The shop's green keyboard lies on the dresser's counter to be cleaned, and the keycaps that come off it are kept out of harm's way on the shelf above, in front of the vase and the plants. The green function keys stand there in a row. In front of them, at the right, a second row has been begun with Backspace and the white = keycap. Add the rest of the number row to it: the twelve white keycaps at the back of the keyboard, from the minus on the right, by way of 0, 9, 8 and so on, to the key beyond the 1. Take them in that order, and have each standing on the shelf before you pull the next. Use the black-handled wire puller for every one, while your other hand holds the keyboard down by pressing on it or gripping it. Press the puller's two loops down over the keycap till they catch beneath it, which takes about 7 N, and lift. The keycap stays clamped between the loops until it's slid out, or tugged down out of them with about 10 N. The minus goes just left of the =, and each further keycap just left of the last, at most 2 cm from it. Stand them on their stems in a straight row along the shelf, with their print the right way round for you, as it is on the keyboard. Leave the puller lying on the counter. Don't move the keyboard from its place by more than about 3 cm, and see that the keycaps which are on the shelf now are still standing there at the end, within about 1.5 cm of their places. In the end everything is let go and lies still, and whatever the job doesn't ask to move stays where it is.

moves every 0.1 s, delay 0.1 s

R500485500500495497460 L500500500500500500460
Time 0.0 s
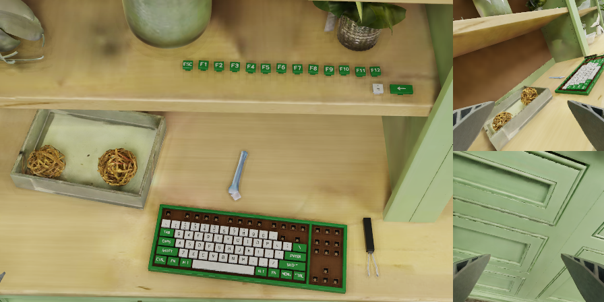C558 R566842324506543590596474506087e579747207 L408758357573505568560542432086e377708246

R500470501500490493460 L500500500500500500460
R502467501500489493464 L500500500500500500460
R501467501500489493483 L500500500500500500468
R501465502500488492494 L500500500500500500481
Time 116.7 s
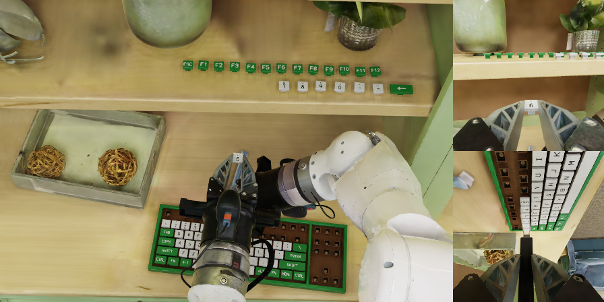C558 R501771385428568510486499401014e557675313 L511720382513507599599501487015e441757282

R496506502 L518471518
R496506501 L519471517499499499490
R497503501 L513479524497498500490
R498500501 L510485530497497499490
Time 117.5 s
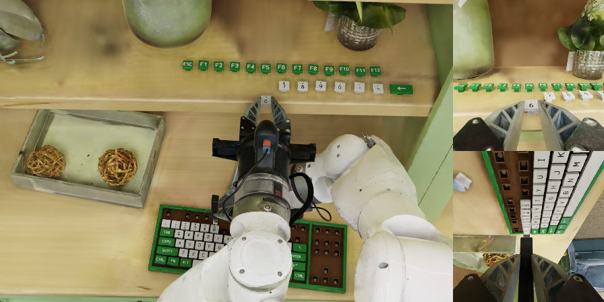C558 R500773385428568510486499401014e556677314 L521707399506513599600500494015e460744297

L499499517498498500490
L501499513498499500490
L501498510
L502499508499500499490
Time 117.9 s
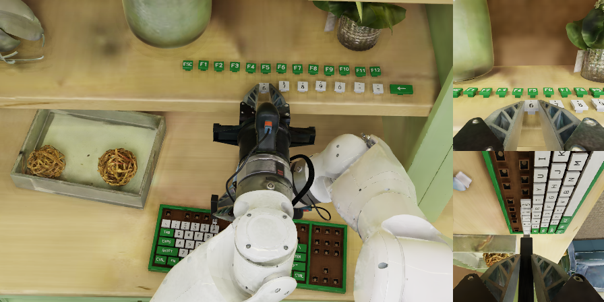C558 R500773386428568510486499401014e556677314 L521707405504516599600500496015e461740300

L501499505e498491507
L501501503e495493506
L498502503
L499505502
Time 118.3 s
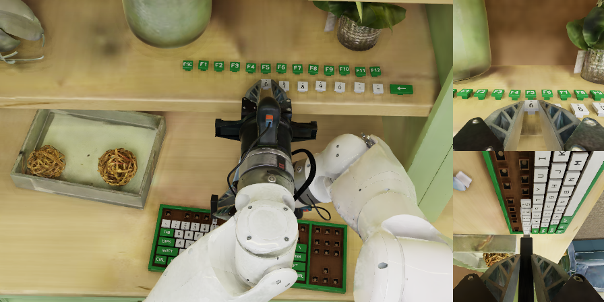C558 R500773386428568510486500401014e556677314 L521708407504517598600499496015e461738301

L500505502
L500504501
L499502501
hold
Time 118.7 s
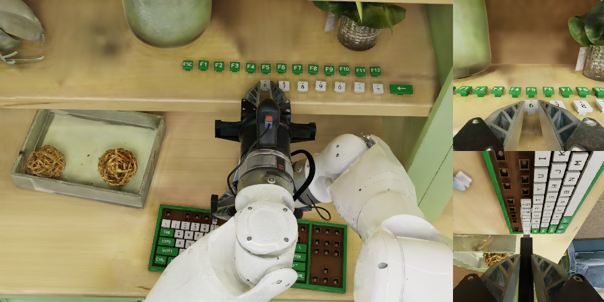C558 R500773386428568510486500401014e556677314 L521709407504517598600499496015e460738301

hold
L500501500500500500514
L500501500500500500508
L500501500500500501505
hold
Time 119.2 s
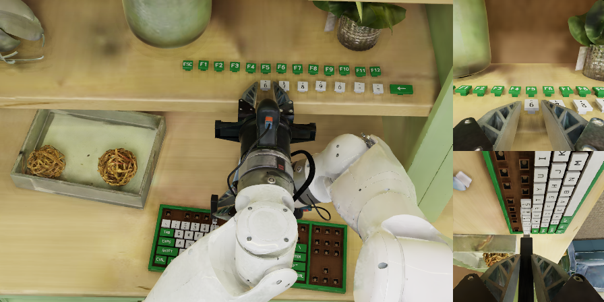C558 R500773386428568510486500401014e556677314 L521709407504517598600499496023e460739301

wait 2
L500496496
L499493491
L500493481502501499500
L501496473504503499500
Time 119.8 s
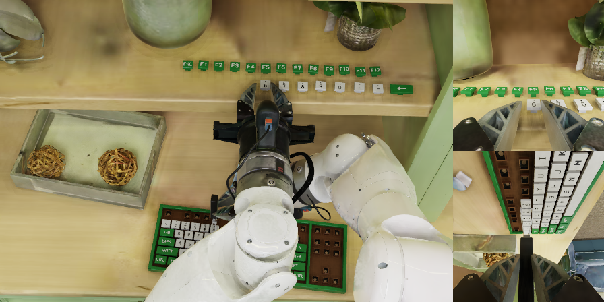C558 R500773386428568510486500401014e556677314 L521708405504516599600500496022e459740300

L497503468505504500500
L492507466505503500500
L492509466505503499500
L487517474503503500500
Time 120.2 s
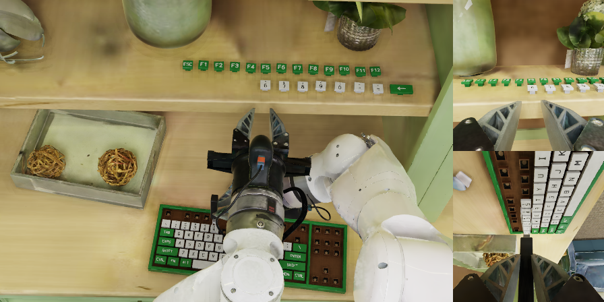C558 R500773386428568510486500401014e556677314 L519709392509509599600500491022e453747295

L482525481
L479527485500501500500
L489516490
L487518492
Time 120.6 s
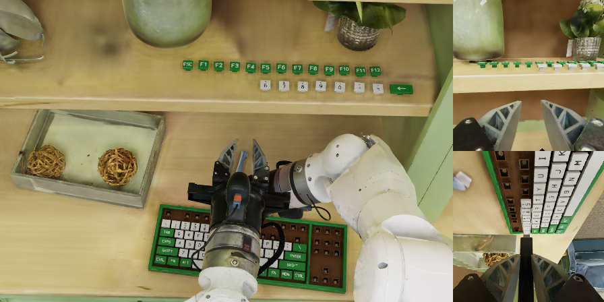C558 R500773386428568510486500401014e556677314 L513717385511508599599500489022e441753288

L483522490500501500500
L478530489
L487518492
L489519493499501500500
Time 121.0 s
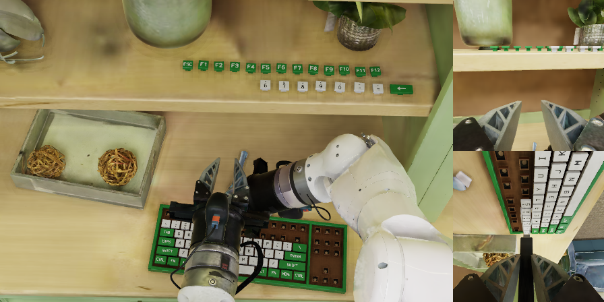C558 R500773386428568510486500401014e556677314 L506726381512508599599500488022e431755282

L487524491498502500500
L481533490497501501500
L489519493e485503483
L492522494498501501500
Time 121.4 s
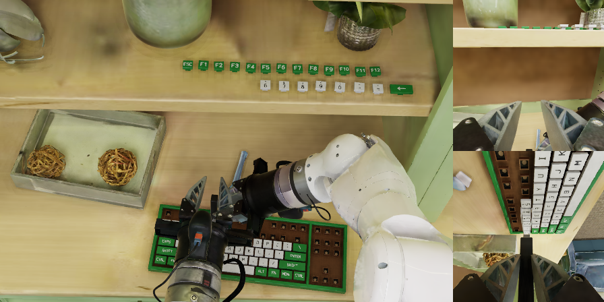C558 R500773386428568510486500401014e556677314 L501736378513510599599500487022e423756276

L492528494497501500500
L488536494495501501500
L493522496497501501500
L495523497496501501500
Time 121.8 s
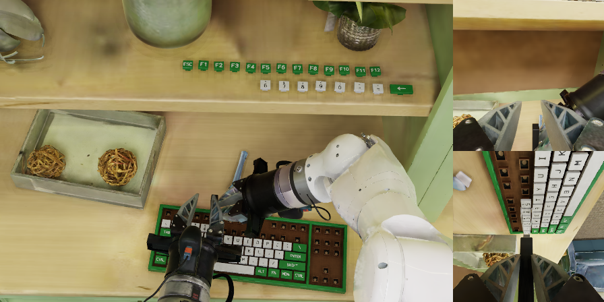C558 R500773386428568510486500401014e556677314 L497746376515514598599500485022e418756270

L498531497494501500500
L496539497493501501500
L498523498496501501500
L500524499495500501500
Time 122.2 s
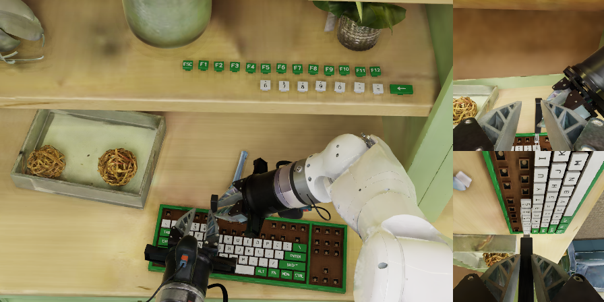C558 R500773386428568510486500401014e556677314 L496757375516521596599500483022e415756267

L504531500493501501500
L505538500492502501500
L503522500495501500500
L503523499494500500500
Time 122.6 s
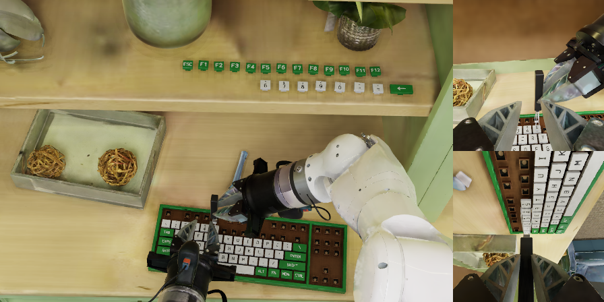C558 R500773386428568510486500401014e556677314 L497769375517530594598500482022e415757267

L506529500493501500500
L505531500493501501500
L503523500495501501500
L504518500496501500500
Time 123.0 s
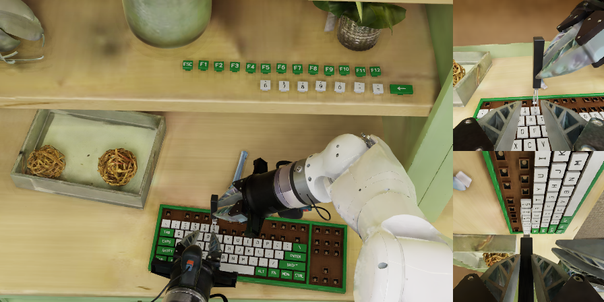C558 R500773386428568510486500401014e556677314 L498780375518538591598500481022e417757267

L504516500496501500500
L504513500497501500500
L503510500497500500500
L503508500
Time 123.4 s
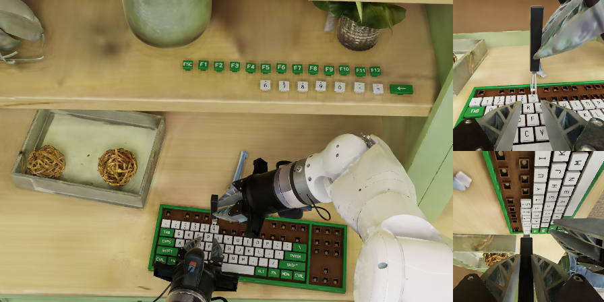C558 R500773386428568510486500401014e556677314 L499787375518543588598500480022e418758267

L503506501498500500500
L502506501
L503506501
L503506500498501500500
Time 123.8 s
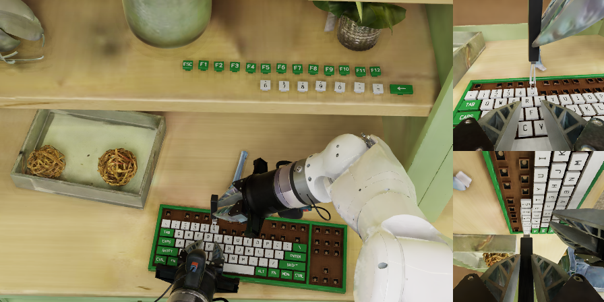C558 R500773386428568510486500401014e556677314 L499790375518545587598499480022e419758267

L503504500
L502499501
L501498501
L501498501
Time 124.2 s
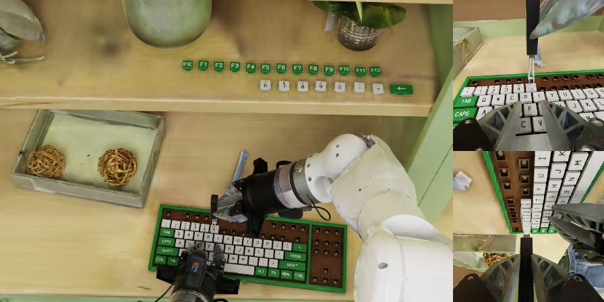C558 R500773386428568510486500401014e556677314 L500792375519547586598500479022e419758268

L501498501
L501498501
L501499500
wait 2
R500502500 L501504500500500499509
R500504499 L502508499500500499509
R500505499 L500510499500500500505
R500505500 L500509498
R500507500 L499507499
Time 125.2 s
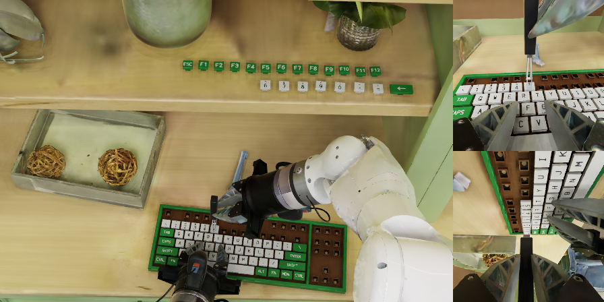C558 R500774385427568510486500401014e556678314 L500793376520546587598498479031e419758268

R500508500 L499506499
R500508499 L499504499
R500509499 L499504499
R501509498 L499504499
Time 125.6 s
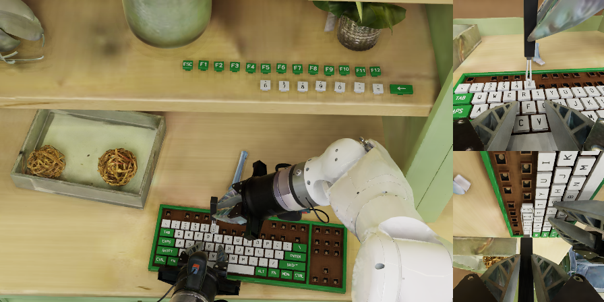C558 R500776386427568510486500401014e556679314 L500794376520546587598498479031e419758267

R501509497 L499504498
R501504500 L499504498
R501503499 L500503499
R501499498 L500503499
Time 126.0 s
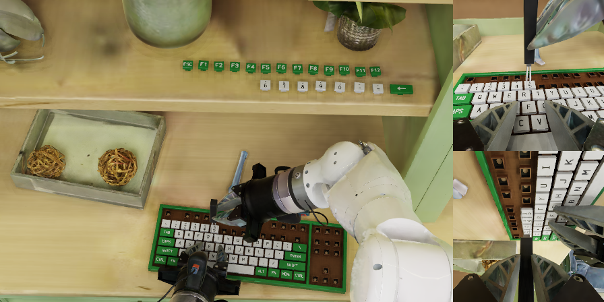C558 R500778386427568510486500401014e556681315 L500794376520546587598498479031e419758267

R501496498 L500503499
R501492499 L499503499
R501490500 L499503499
R501485500 L500503499
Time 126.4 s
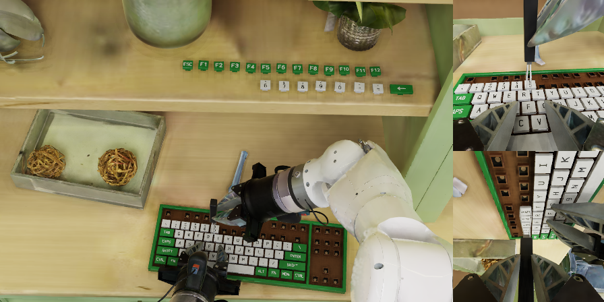C558 R500776385428568510486500401014e556679314 L500794376520546587598498479031e419758267

R501482500 L500503499
R502481500 L500499500502499500500
R502480500 L500495502504498500500
R502484500 L501491503506498499500
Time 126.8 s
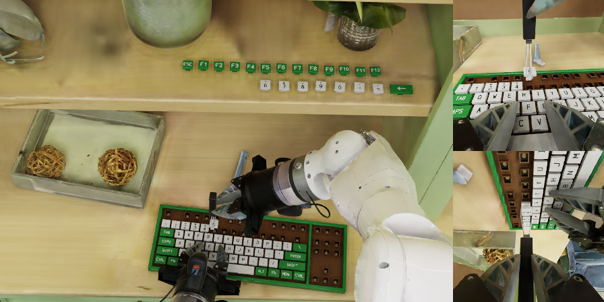C558 R499769385428568510487500401014e556674313 L500794376519544588598499480031e420758267

R502489500 L501487505508498499500
R502495500 L501487506508498499500
R501498500 L502487507507498499500
L502488509507497499500
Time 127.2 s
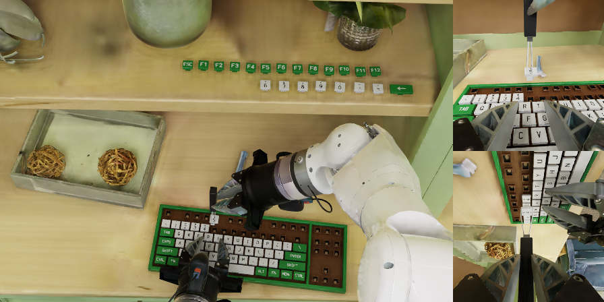C558 R500766386428568510487500401014e556672312 L500790378517535592598499482031e421759267

L502487510508497498500
L502488510508498498500
L501491510506499499500
L502492508505499499500
